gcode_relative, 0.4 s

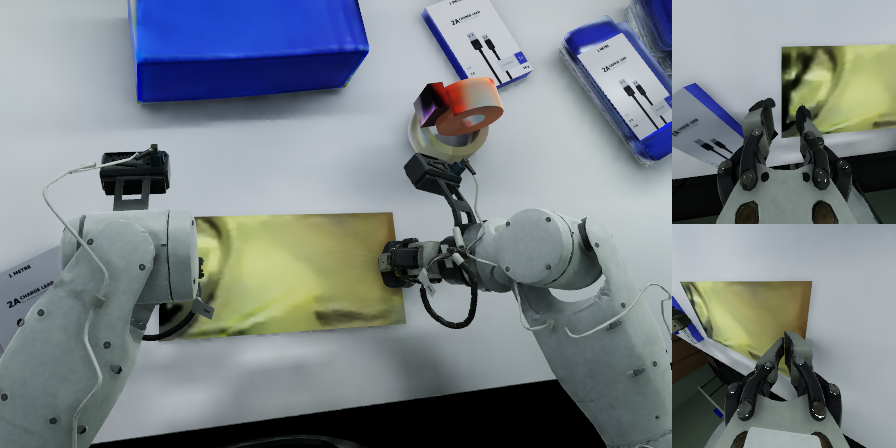R 371 -114 11, 23 46 -86, -4 -87 -49, 0. L 380 160 33, 19 -11 -98, -5 -99 10, 27. Camera 174 177 863, 28 -26 -93, -14 -96 22

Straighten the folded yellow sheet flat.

T2 G91 G1 X-0.5 Y-1.1 Z-9.0 A0.1 B0.0 C0.0 S26.1
